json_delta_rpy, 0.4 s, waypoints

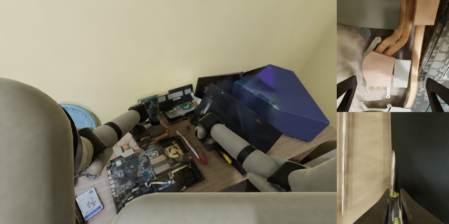R 504 -152 34, 26 -29 -92, 49 -78 39, 13. L 523 193 23, -8 -5 -100, -82 -56 9, 89. Base. Camera 63 62 703, 70 0 -72, 0 -100 0

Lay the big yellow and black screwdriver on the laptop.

{"right": {"position": {"x": 2.8, "y": -2.1, "z": -1.8}, "rotation": {"roll": -2.7, "pitch": -2.0, "yaw": -0.3}, "grip": 0.17}, "left": {"position": {"x": 0.0, "y": 0.2, "z": 0.0}, "rotation": {"roll": 0.2, "pitch": 0.1, "yaw": 0.0}, "grip": 1.00}}
